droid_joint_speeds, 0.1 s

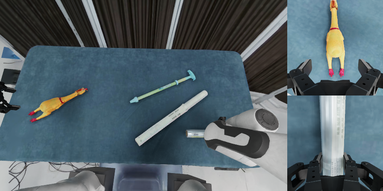R joints -9 -5 -16 -172 -2 168 19, 288 -370 62, 2 1 -100, -100 -7 -2, 33. L joints 13 0 38 -134 -24 125 78, 348 577 202, 19 -29 -94, -83 -55 0, 85. Camera 144 -19 844, 38 4 -92, 8 -100 -1

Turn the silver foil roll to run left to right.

[0.05, 0.18, 0.03, 0.03, 0.23, 0.15, -0.14, 1.00, 0.00, 0.00, 0.00, 0.00, 0.00, 0.00, 0.00, 0.00]
